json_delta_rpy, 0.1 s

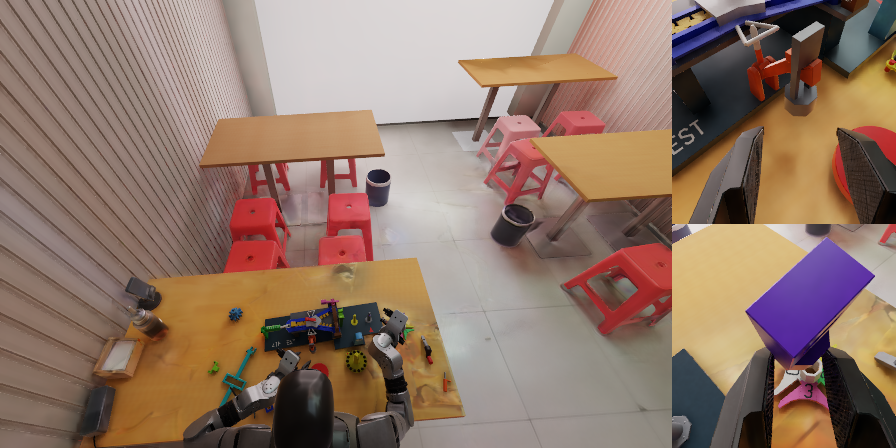R 339 -285 98, 67 -56 -49, -67 -74 -6, 24. L 248 54 65, 67 -55 -50, -63 -77 0, 41. Camera -74 -67 1085, 67 -2 -74, -6 -100 -3

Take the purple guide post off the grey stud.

{"right": {"position": {"x": -13.5, "y": 3.5, "z": -10.0}, "rotation": {"roll": 0.5, "pitch": 2.0, "yaw": 2.2}, "grip": 0.14}, "left": {"grip": 0.50}}
